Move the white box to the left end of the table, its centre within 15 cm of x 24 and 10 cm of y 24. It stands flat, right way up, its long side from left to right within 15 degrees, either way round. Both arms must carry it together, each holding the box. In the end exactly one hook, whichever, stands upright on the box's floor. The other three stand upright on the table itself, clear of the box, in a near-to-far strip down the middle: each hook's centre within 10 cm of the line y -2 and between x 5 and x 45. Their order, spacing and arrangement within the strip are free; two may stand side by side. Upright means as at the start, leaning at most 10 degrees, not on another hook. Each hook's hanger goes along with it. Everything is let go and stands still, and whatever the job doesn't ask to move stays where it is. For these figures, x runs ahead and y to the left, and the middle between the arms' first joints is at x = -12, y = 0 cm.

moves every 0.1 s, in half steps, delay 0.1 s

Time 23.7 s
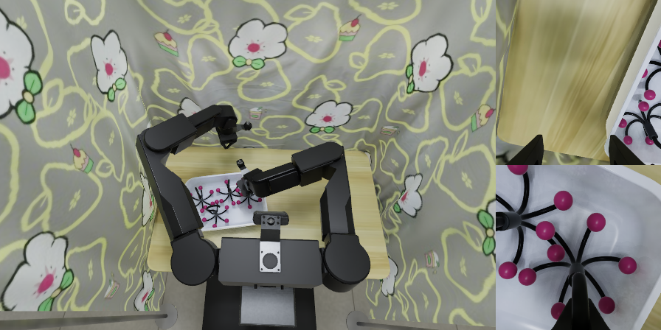C562 R500775369489598519588500548007e571706372 L475755413486599493530497405044e432676366

R500502497498500501494
R502502499
R503500500
R501498504
R499496508
R500484513
R500476513
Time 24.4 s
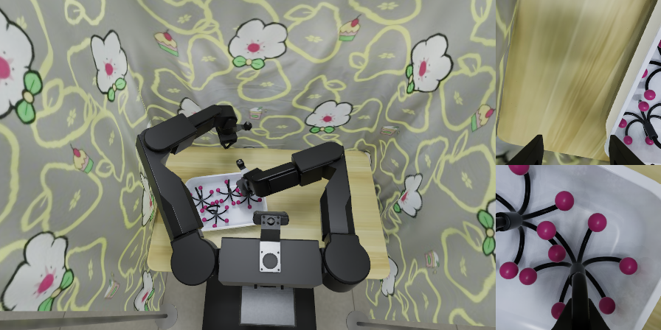C562 R500775369489598518587501548007e571705372 L475755413486599493530497405044e432676366

R499454516
R498438514e502442499
R493418510
R491406504507498502494
R490410497
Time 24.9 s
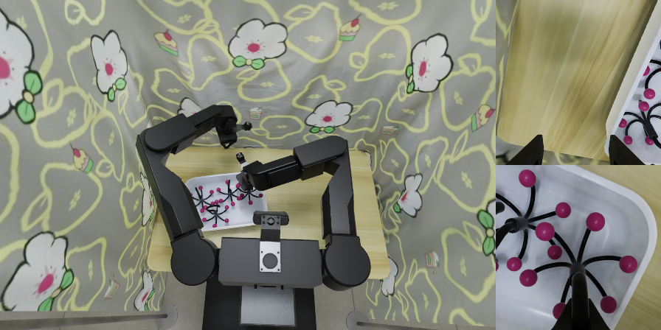C562 R500763371491598517588500547007e571696372 L475755413486599493530497405044e432676366

R488420491504494502494
R490448490502494503494
R492468493
R496486491
R497488492
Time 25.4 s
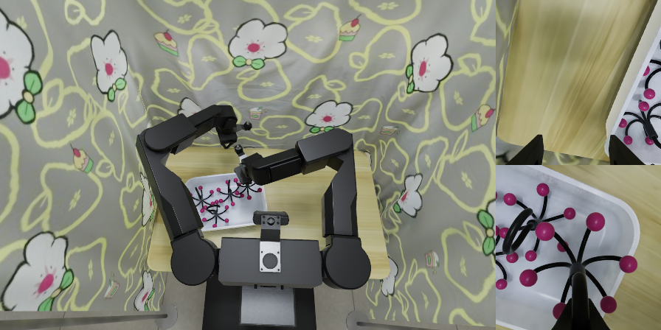C562 R499751371490598518588501547007e572686370 L475755413486599493530497405044e432676366

R498490494
R498490494
R498490494
R499492496
R499498498
R499500498
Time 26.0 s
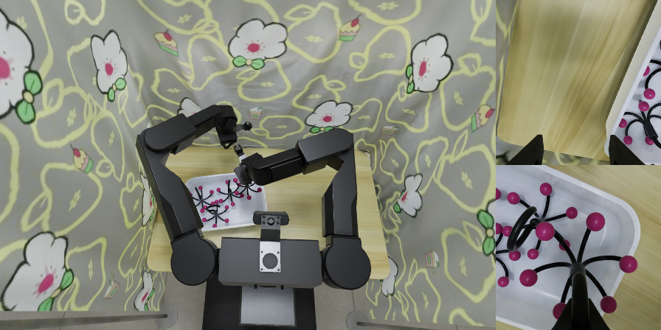C562 R499750370489598518588501548007e572685370 L475755413486599493530497405044e432676366

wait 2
R508500507
R519500515
R542500536
R563500553502506499494
R560502550502508496494
